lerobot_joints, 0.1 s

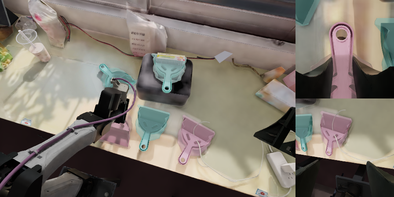R joints -26 84 93 -78 -29 -12, 280 -284 251, 50 29 -82, -6 -93 -36, 81. L joints -8 80 34 -4 -4 -7, 311 196 25, 63 -1 -78, 1 -100 2, 30. Camera 101 14 702, 41 12 -90, 28 -96 0
{"right_j1.pos": -26.3, "right_j2.pos": 84.2, "right_j3.pos": 93.2, "right_j4.pos": -77.9, "right_j5.pos": -28.5, "right_j6.pos": -11.7, "right_grip.pos": 93, "left_j1.pos": -7.6, "left_j2.pos": 80.2, "left_j3.pos": 33.6, "left_j4.pos": -4.3, "left_j5.pos": -4.1, "left_j6.pos": -7.1, "left_grip.pos": 34}

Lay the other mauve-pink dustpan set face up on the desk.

{"right_j1.pos": -26.9, "right_j2.pos": 84.9, "right_j3.pos": 94.0, "right_j4.pos": -79.1, "right_j5.pos": -27.7, "right_j6.pos": -13.3, "right_grip.pos": 94, "left_j1.pos": -8.0, "left_j2.pos": 81.3, "left_j3.pos": 31.3, "left_j4.pos": -1.6, "left_j5.pos": -5.4, "left_j6.pos": -6.5, "left_grip.pos": 0}
